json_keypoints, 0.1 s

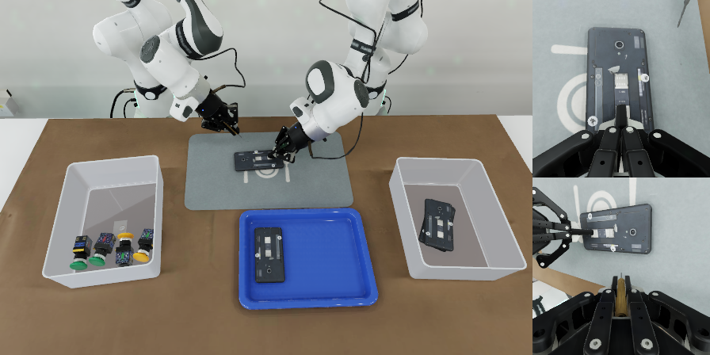R 307 -92 84, -3 54 -84, 0 -84 -54, 11. L 360 24 25, -7 -62 -79, -99 -3 11, 0. Camera 1037 -33 853, -58 3 -81, 3 100 2
{"right": {"points": [310.2, -156.4, 185.5, 306.9, -78.7, 92.8, 306.9, -105.1, 76.0]}, "left": {"points": [368.3, 97.4, 119.8, 350.5, 23.2, 26.6, 370.3, 23.9, 24.4]}}

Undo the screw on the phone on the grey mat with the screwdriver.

{"right": {"points": [312.7, -145.8, 185.3, 307.2, -78.7, 85.5, 304.8, -96.1, 75.9]}, "left": {"points": [368.3, 97.4, 119.8, 350.3, 23.2, 26.6, 370.5, 23.9, 24.4]}}
